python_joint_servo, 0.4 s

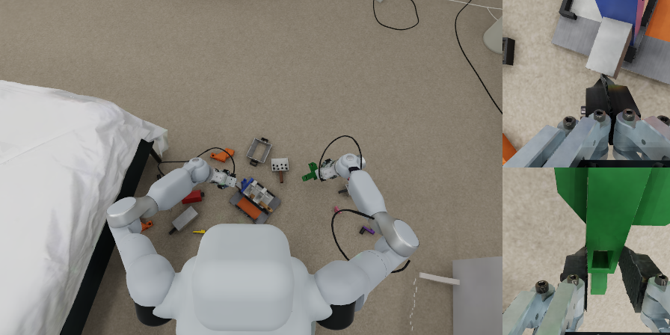R joints -23 44 -25 63 -33 11 -47, 542 -360 97, 29 12 -95, 88 36 31, 26. L joints 13 -58 51 -65 3 -3 41, 475 68 73, 8 -49 -87, -92 30 -26, 0. Camera 43 -14 1495, 34 0 -94, 1 -100 0
right.servo_j([-0.396, 0.760, -0.443, 1.103, -0.582, 0.194, -0.822])
right.gripper.move(0.026)
left.servo_j([0.221, -1.005, 0.884, -1.141, 0.057, -0.059, 0.722])
left.gripper.move(0.000)

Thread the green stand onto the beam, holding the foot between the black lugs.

right.servo_j([-0.537, 0.700, -0.375, 1.268, -0.420, 0.092, -0.791])
right.gripper.move(0.013)
